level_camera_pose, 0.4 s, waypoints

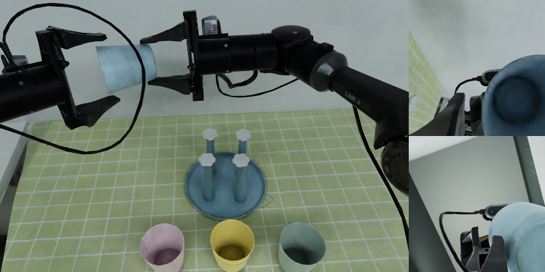R -96 262 426, -100 6 0, 6 95 -31, 58. L -172 256 399, 68 18 71, -1 -97 25, 97. Camera 573, -3 72 69, 100 4 0
R476565357400506500506595469058 L457564350568518571499403525097

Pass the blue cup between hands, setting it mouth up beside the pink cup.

R476565357400506500506595469053 L457564350568518571499403525095
